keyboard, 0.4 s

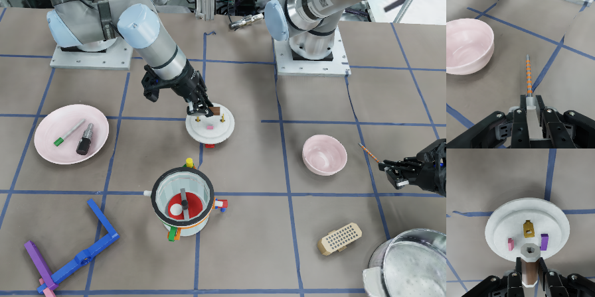R -2 698 526, 47 88 1, 0 0 100, 23. L 479 748 394, -38 72 58, 83 0 55, 16. Camera 801, 5 86 50, 100 -5 0

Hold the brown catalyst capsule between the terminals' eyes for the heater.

R> x23 L> a14 r15 w5 k1 q3 l1 x16
